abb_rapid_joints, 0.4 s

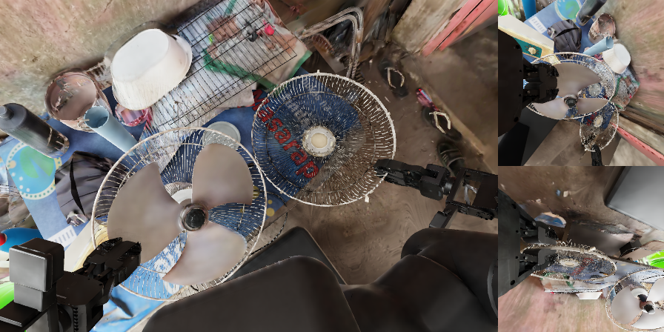R joints -107 -152 129 -102 64 -52 -16, 126 -473 46, 74 31 -60, 55 23 80, 9. L joints 68 93 85 -149 124 56 25, 291 144 253, 35 -47 -81, -75 -66 5, 0. Camera 157 -37 793, 24 -17 -95, -57 -82 1
T_ROB_R: MoveAbsJ [-107.2,-152.3,129.2,-101.7,64.5,-51.6,-16.0], vmax, fine, tool0;
T_ROB_R: g_MoveTo 9.3;
T_ROB_L: MoveAbsJ [68.2,92.6,85.3,-149.0,124.4,56.1,25.4], vmax, fine, tool0;
T_ROB_L: g_MoveTo 0.0;

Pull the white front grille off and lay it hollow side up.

T_ROB_R: MoveAbsJ [-107.3,-151.9,129.7,-102.5,63.9,-50.5,-12.6], vmax, fine, tool0;
T_ROB_R: g_MoveTo 0.0;
T_ROB_L: MoveAbsJ [68.4,92.6,85.1,-148.9,124.0,56.0,25.1], vmax, fine, tool0;
